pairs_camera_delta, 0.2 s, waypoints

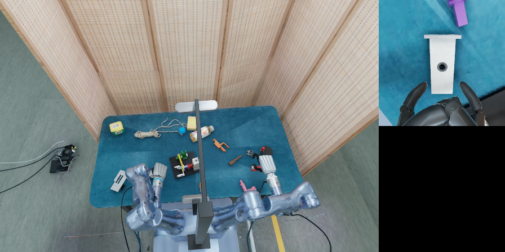R 385 212 1299, -73 6 68, -6 -100 3, 29, tips -31 99 112, -51 120 134, -52 87 95, -55 85 65, -70 83 53. L -196 318 1419, 0 53 85, 26 -82 51, 51, tips 25 94 124, 45 132 141, 38 76 82, 48 74 63, 62 70 51. Camera 1406, -1 -54 -84

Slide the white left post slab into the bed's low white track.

R: position x=+0 y=+0 z=+0 rotation rx=-0.1 ry=-0.1 rz=-0.1 grip=+6 thumb thumb_x=+0 thumb_y=+0 thumb_z=-1 index index_x=+0 index_y=-1 index_z=+0 | L: position x=-1 y=+3 z=+5 rotation rx=+0.1 ry=+0.4 rz=+0.3 grip=+7 thumb thumb_x=+0 thumb_y=+1 thumb_z=-1 index index_x=+0 index_y=-1 index_z=+0 little little_x=+0 little_y=+0 little_z=+0
